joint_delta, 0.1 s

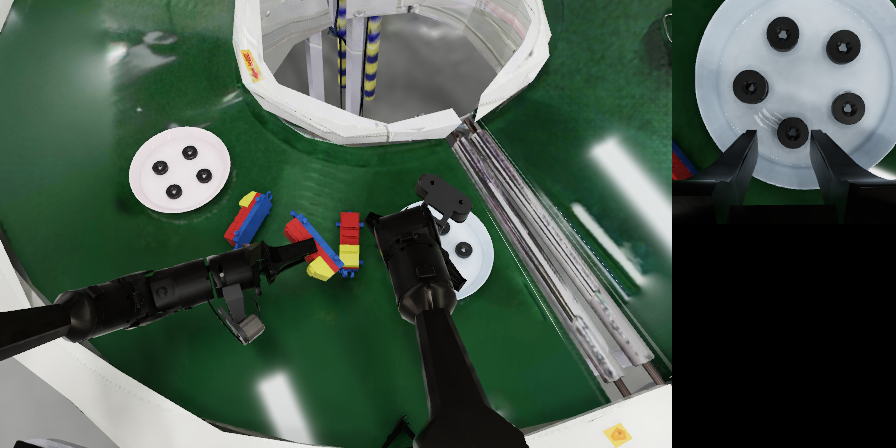R joints 23 123 -97 -15 57 54, 462 -153 47, 31 -11 -95, -41 -91 -2, 37. L joints -27 108 -48 38 -50 81, 401 -4 122, 59 -80 -15, -8 -24 97, 31. Camera 168 -115 748, 41 13 -90, 27 -96 -1

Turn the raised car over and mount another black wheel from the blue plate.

R495495513486496496499 L502494497503501492469
